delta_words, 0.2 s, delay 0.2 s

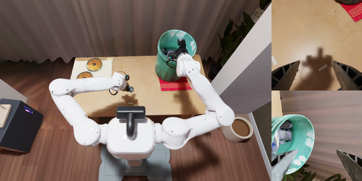R 242 747 707, 0 36 93, 0 -93 36, 79. L -81 1082 597, 20 93 31, 87 -3 -49, 62. Camera 1238, -2 88 47, 100 2 0

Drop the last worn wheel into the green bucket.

R right 2 up 8 near 5 tipaway 1 open 1 L right 0 open 1
